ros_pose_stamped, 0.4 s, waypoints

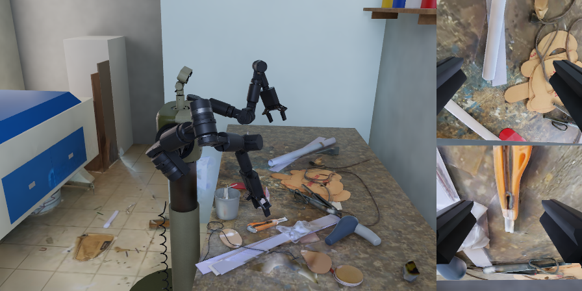R 435 -304 86, 32 19 -93, -51 86 0, 64. L 552 409 263, 38 0 -92, 76 -57 31, 78. Base. Camera 336 -1722 887, -6 94 -34, 100 6 0
right_pose: {position: {x: 0.4348, y: -0.3039, z: 0.0856}, orientation: {x: -0.262, y: 0.947, z: 0.049, w: 0.180}}
right_gripper: {position: 0.0636}
left_pose: {position: {x: 0.5525, y: 0.4092, z: 0.2632}, orientation: {x: 0.870, y: 0.454, z: 0.174, w: 0.089}}
left_gripper: {position: 0.0776}
base: {forward: 0.0000, left: 0.0000, turn_left: 0.000}

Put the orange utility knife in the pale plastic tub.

right_pose: {position: {x: 0.4405, y: -0.2979, z: 0.0216}, orientation: {x: -0.260, y: 0.947, z: 0.051, w: 0.181}}
left_pose: {position: {x: 0.5527, y: 0.4092, z: 0.2633}, orientation: {x: 0.869, y: 0.454, z: 0.174, w: 0.089}}
